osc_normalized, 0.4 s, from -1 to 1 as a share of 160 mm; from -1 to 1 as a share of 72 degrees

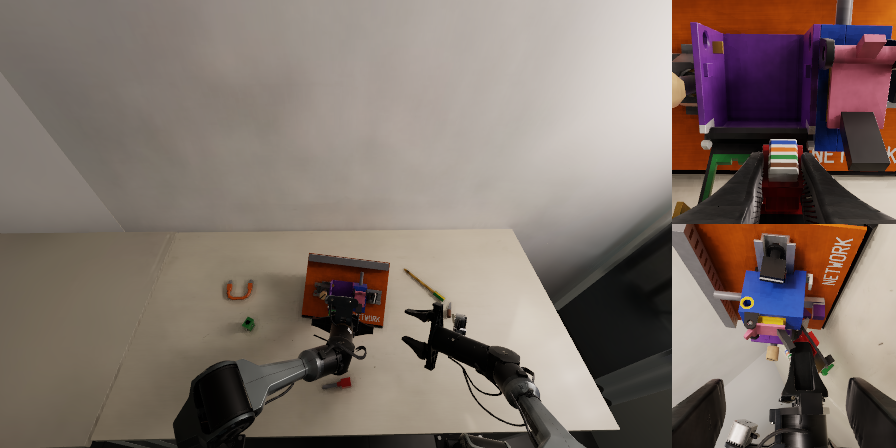R 265 -177 183, 57 69 -43, -67 9 -74, 70. L 326 -11 119, 74 -10 -67, -13 -99 -1, 22. Camera -52 34 926, 67 -2 -74, -1 -100 2

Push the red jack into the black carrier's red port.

[0.000, 0.000, 0.000, 0.000, 0.000, 0.000, -0.41, 0.003, -0.004, -0.003, -0.003, 0.000, 0.003, 0.24]
